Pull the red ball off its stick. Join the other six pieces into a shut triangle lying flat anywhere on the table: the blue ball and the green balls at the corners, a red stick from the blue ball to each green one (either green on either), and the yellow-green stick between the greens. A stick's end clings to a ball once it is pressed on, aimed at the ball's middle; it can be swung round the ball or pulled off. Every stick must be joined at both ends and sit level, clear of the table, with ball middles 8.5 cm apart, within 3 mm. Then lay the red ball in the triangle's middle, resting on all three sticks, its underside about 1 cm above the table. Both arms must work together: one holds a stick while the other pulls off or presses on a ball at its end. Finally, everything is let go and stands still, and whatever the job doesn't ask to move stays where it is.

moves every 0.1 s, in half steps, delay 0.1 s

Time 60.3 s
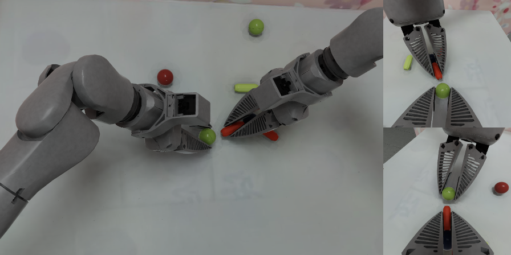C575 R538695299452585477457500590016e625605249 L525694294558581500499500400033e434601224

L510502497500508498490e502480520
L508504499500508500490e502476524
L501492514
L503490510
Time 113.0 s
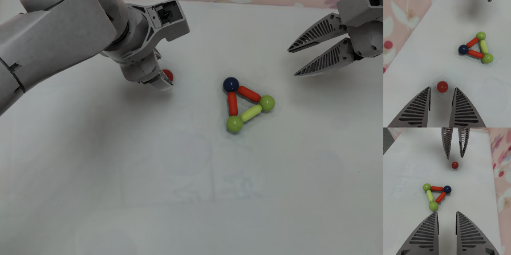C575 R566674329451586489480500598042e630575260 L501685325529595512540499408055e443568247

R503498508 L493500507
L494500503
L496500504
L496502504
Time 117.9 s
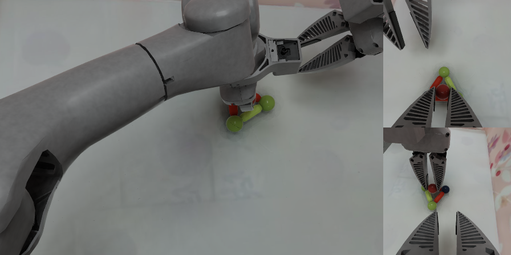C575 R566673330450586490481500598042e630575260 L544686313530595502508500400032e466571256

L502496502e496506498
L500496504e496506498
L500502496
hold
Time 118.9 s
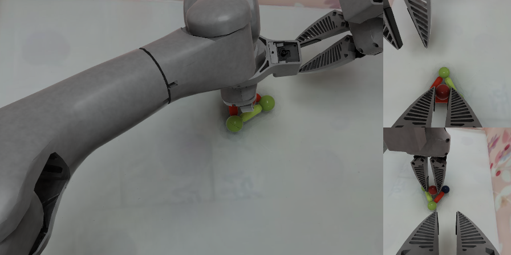C575 R566673330450586490481500598042e630575260 L545688313530595502508500400032e467573256

L500518502
L500514502
L500508502
L500504500
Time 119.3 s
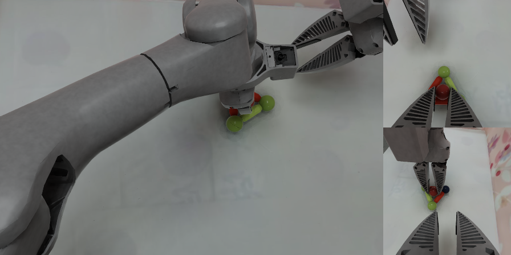C575 R566673330450586490481500598042e630575260 L545692313530595502508500400032e468575256

L500502502502502500514
L500502502500502500508
L500502500500502500507
hold
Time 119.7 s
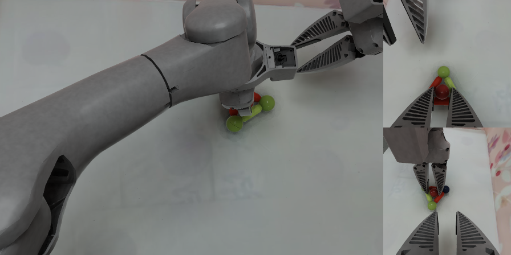C575 R566673330450586490481500598042e630575260 L545692313530595502508500400038e468575256

hold
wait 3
L494484499500500500508
L488468499500500500508
L474450495500502500505
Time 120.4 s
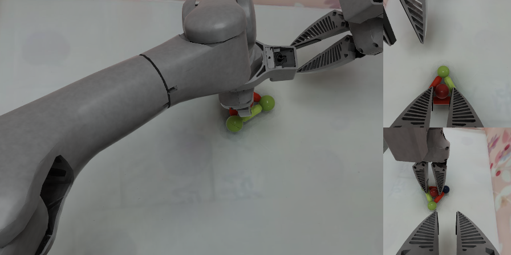C575 R566673330450586490481500598042e630575260 L544691313530595502507500400043e466574256

L465442491500504498500
L451434487500508498500
L441430482500510500500
L463454490
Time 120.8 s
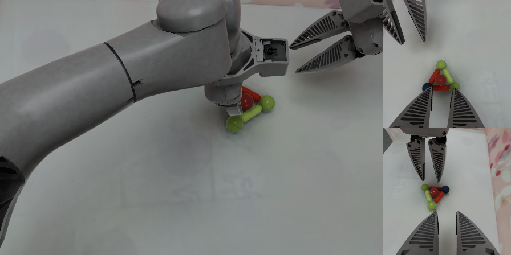C575 R566673330450586490481500598042e630575260 L536680310531595501502500400045e458568254

L488482501
hold
hold
hold
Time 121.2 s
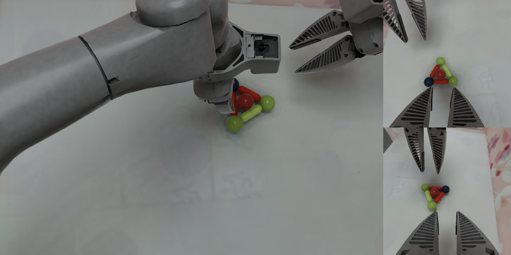C575 R566673330450586490481500598042e630575260 L533676310530595501500501400045e454565253

hold
hold
hold
hold
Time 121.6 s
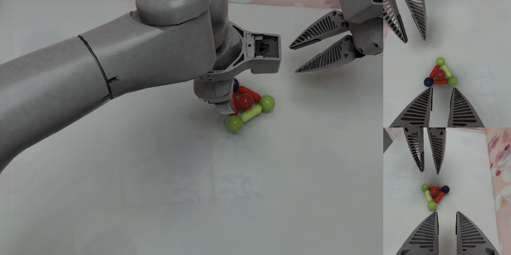C575 R566673330450586490481500598042e630575260 L533676310530595501500501400045e454565253

hold
hold
hold
hold
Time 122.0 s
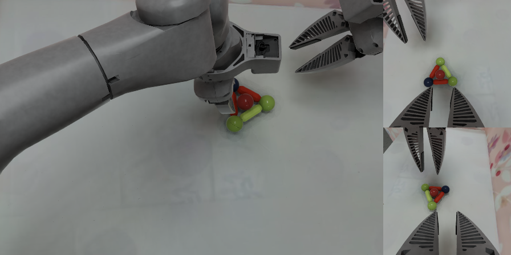C575 R566673330450586490481500598042e630575260 L533676310530595500500500400045e454565253

hold
hold
hold
hold
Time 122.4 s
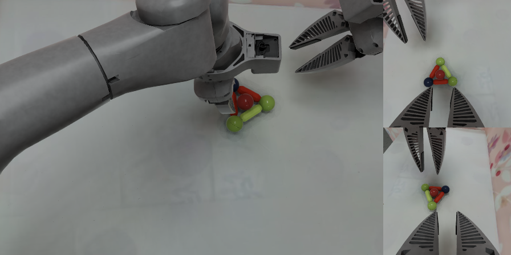C575 R566673330450586490481500598042e630575260 L533676310531595500500500400045e454565253

done
